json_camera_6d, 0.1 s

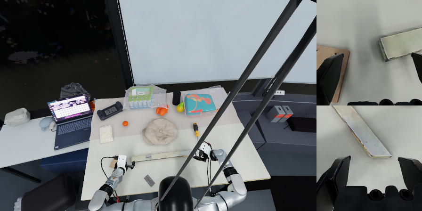R 244 306 976, -65 16 75, 47 -68 56, 59. L -199 360 981, 15 -16 98, 99 10 -13, 80. Camera 1034, -2 -63 -77
{"right": {"position": [0.244, 0.306, 0.976], "rotation": [-0.599, -0.714, -0.362, 0.472, -0.681, 0.560], "gripper": 0.059}, "left": {"position": [-0.199, 0.360, 0.981], "rotation": [0.071, -0.982, -0.175, 0.986, 0.095, -0.133], "gripper": 0.080}}

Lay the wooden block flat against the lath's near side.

{"right": {"position": [0.245, 0.306, 0.976], "rotation": [-0.599, -0.714, -0.362, 0.471, -0.681, 0.561], "gripper": 0.060}, "left": {"position": [-0.234, 0.358, 0.980], "rotation": [0.121, -0.962, -0.244, 0.974, 0.163, -0.159], "gripper": 0.081}}
